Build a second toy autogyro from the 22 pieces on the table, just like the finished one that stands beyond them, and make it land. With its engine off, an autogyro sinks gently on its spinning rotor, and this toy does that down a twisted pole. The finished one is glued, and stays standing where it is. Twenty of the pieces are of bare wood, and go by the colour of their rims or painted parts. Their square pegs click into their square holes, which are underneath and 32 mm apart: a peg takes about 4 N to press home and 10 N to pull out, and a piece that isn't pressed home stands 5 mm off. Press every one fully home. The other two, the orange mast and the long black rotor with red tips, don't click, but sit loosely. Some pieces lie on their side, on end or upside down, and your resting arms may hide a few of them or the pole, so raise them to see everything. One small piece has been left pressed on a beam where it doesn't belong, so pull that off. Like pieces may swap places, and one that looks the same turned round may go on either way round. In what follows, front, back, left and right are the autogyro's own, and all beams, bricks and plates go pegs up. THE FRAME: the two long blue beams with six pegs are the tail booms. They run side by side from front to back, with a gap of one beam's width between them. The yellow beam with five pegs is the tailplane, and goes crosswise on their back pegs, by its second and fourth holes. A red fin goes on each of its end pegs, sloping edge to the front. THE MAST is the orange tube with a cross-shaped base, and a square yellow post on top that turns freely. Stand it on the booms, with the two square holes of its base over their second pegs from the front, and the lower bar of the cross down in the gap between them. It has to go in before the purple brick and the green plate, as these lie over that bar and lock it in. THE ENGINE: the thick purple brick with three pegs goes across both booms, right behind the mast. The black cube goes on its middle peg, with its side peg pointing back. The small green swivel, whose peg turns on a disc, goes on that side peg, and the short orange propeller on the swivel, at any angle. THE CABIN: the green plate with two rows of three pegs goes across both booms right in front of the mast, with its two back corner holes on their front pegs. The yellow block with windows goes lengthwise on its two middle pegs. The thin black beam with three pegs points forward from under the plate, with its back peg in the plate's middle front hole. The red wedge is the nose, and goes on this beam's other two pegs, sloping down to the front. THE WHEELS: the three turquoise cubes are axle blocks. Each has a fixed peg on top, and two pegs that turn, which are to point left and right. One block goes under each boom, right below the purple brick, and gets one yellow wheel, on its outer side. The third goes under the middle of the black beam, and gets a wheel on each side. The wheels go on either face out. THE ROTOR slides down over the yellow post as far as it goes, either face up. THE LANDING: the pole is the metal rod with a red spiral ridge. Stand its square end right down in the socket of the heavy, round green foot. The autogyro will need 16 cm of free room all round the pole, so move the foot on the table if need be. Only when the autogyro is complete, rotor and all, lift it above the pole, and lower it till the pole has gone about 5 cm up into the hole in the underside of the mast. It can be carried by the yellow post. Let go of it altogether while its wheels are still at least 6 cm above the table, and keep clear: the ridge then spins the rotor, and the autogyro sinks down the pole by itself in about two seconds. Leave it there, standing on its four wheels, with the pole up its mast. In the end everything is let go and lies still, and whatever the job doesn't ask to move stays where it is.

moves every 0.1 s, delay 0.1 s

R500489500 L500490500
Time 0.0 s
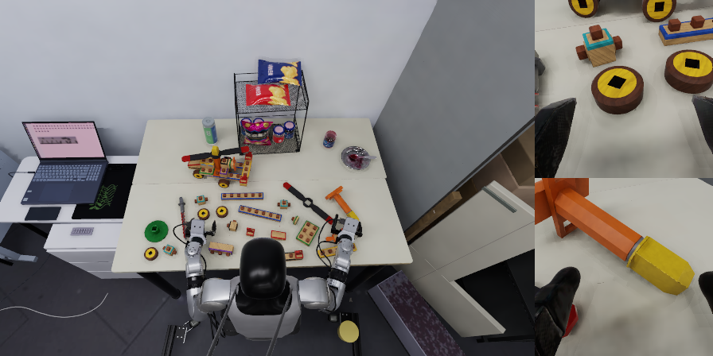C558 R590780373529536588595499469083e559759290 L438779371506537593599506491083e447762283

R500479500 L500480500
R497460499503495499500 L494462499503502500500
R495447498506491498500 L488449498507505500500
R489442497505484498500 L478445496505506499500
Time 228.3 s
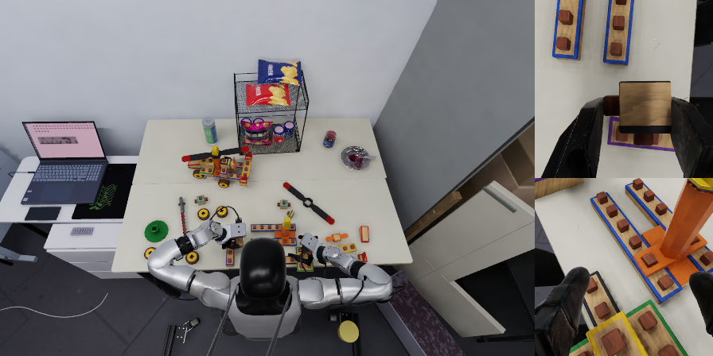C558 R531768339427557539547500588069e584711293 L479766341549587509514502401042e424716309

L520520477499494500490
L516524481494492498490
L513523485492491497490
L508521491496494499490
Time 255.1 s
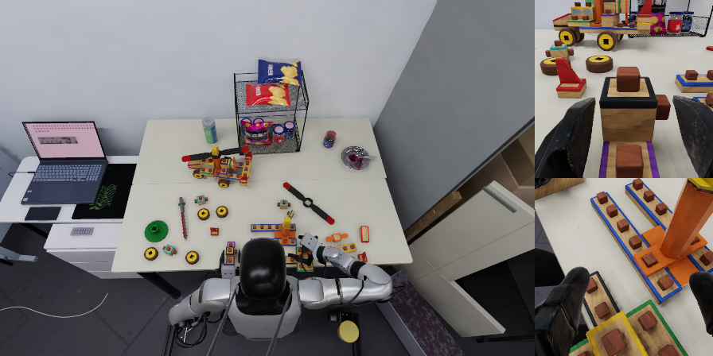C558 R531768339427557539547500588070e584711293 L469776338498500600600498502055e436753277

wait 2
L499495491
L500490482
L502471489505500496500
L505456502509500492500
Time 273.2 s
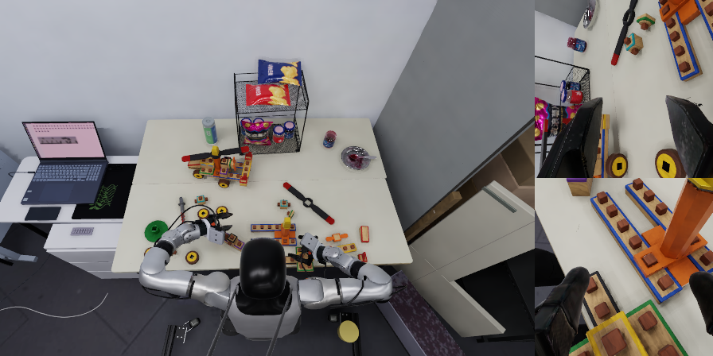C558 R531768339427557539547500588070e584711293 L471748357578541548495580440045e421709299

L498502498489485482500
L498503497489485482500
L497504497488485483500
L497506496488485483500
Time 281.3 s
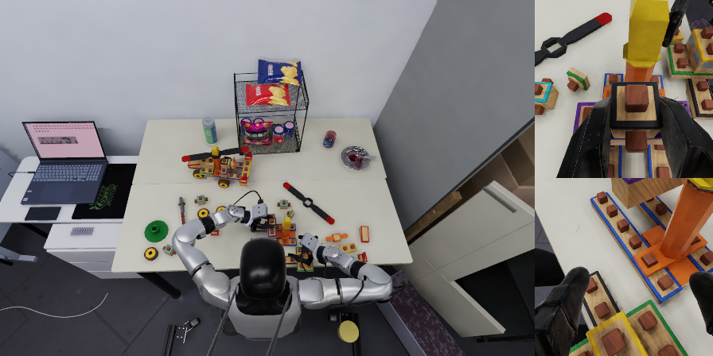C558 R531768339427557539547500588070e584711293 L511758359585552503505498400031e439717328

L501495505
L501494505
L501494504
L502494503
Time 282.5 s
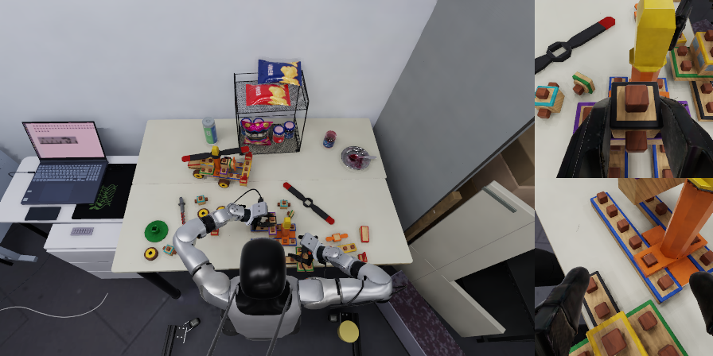C558 R531768339427557539547500588070e584711293 L511757360586551504505500400031e439718328

L505510497
L508517495500501500490
L509521494
L505518496500501501490
L504515496
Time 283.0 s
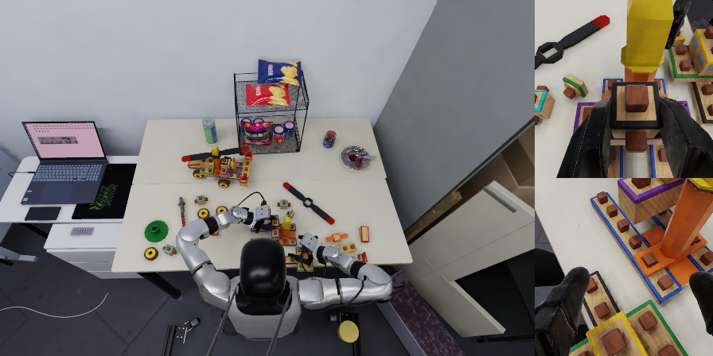C558 R531768339427557539547500588070e584711293 L514761359586551503503500400031e441720329

L503513497
L503513496
L502510497
L501510497
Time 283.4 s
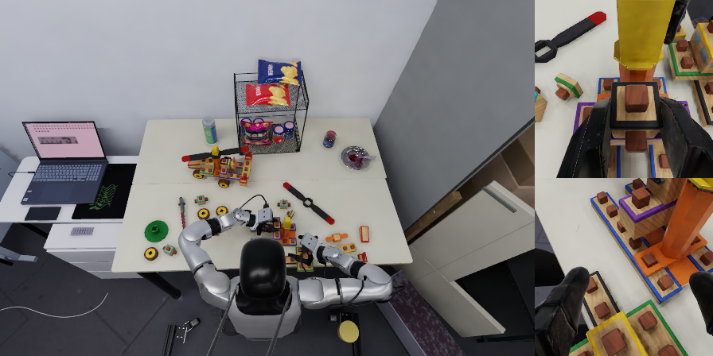C558 R531768339427557539547500588070e584711293 L516764358586551502502501400031e442722330

L501511497
L501509497
L501508497
L500507497
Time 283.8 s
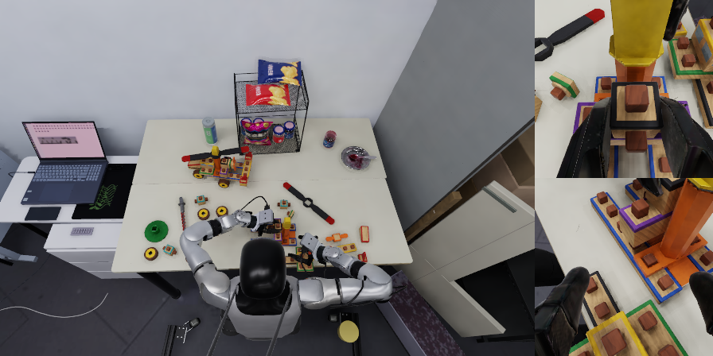C558 R531768339427557539547500588070e584711293 L517766357586551502502501400031e443724330

L500507497
L500507497
L500506498
L499505498
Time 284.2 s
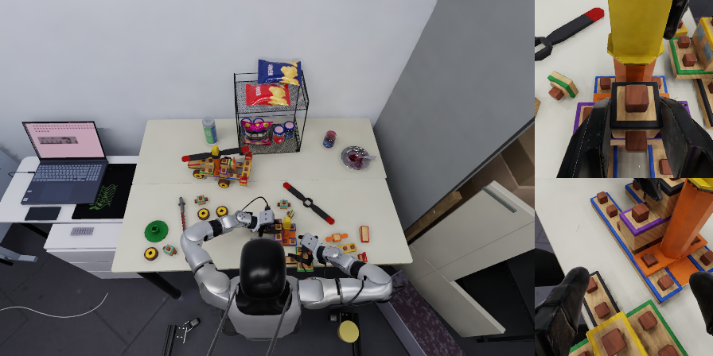C558 R531768339427557539547500588070e584711293 L517767357586551503502501400031e443724330

L498505498
L498505497
L498504497
L499503498
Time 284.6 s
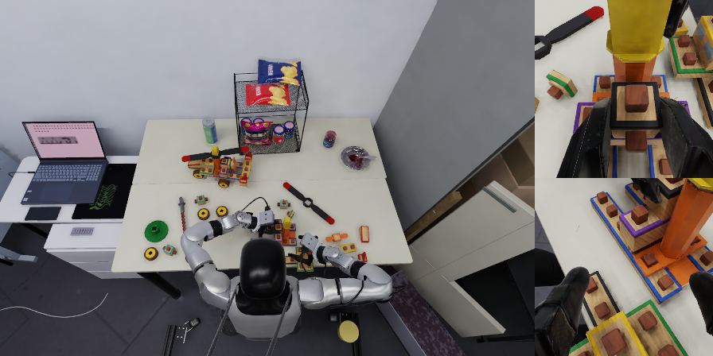C558 R531768339427557539547500588070e584711293 L517767357586551502503501400031e444724330

L499502500
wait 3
L500501500
L499501500
L499502500
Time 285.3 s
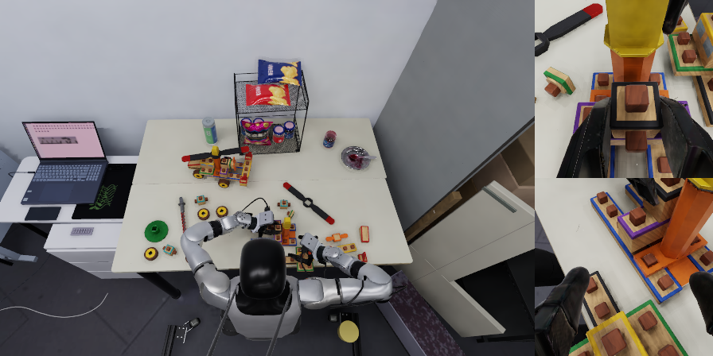C558 R531768339427557539547500588070e584711293 L517768357586551502503500400031e443725330

L500502500
L499502501
L500502501
hold
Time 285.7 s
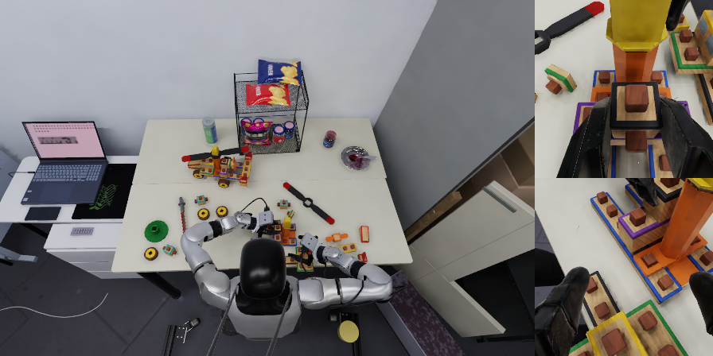C558 R531768339427557539547500588070e584711293 L517769357586551503503500400031e443725330

L502501500
L502501499
L502501498
L501501498
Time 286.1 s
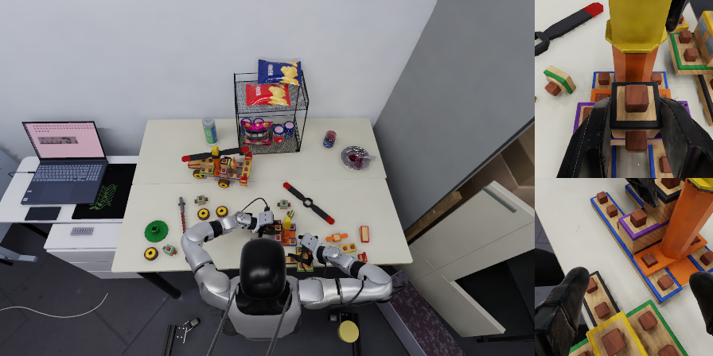C558 R531768339427557539547500588070e584711293 L517769357586551502503500400031e444725330

L500502498
L499502498
L498502498
L498502499
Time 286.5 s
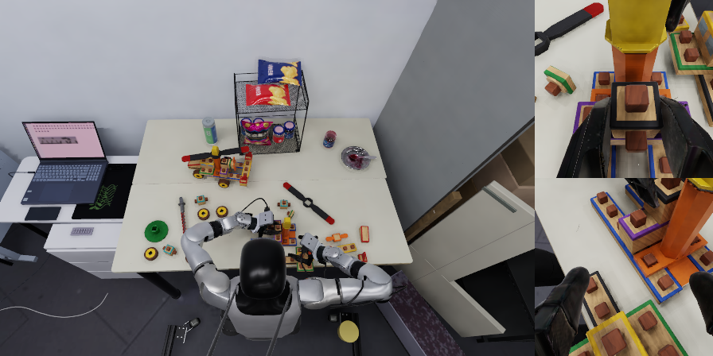C558 R531768339427557539547500588070e584711293 L517769357586551503503500400031e444725330

L498501500
L498502501
L499502502
L500502501
L501504499
L501503499
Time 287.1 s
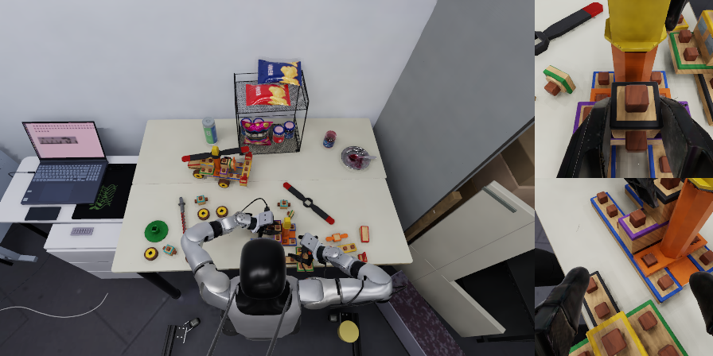C558 R531768339427557539547500588070e584711293 L517769357586551502502500400031e444726330

L500502499
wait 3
L499505499499500502490
L499509499
L498511499
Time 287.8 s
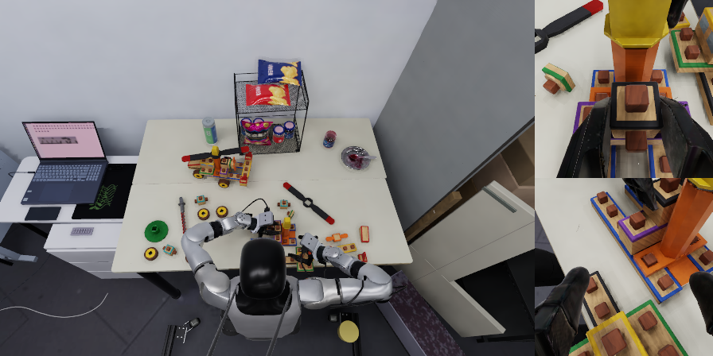C558 R531768339427557539547500588070e584711293 L517770357586551503503500400031e444726330

L499509498
L498511498498500503490
L498514497498500503490
L497514497498499503490
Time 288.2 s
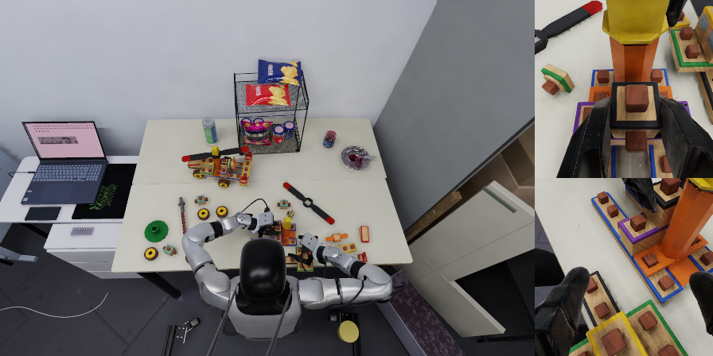C558 R531768339427557539547500588070e584711293 L517770357586551502502501400031e444727330

L497514497498499503490
L497513497497499504490
L496513497497500504490
L496511496497500504490
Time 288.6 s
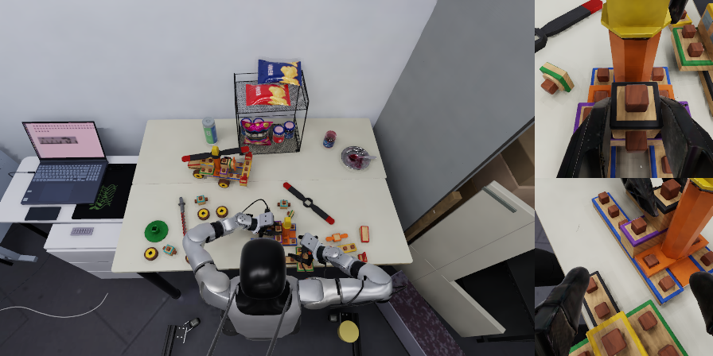C558 R531768339427557539547500588070e584711293 L518771357586550502502501400031e445727330

L496511496497500504490
L496512496497499504490
L496512496497499504490
L496512496497499504490
L495512497498499504490
L495512497498499504490
L495512497498499504490
L495512497497499504490
L495512497497499504490
L495512497497499504490
L496512496497499504490
L496512496497499504490
L496512496497499504490
L495512497497499504490
L495512497498499504490
L495514496497499504490
L495515496497499504490
L494517496497499505490
L494517495497499505490
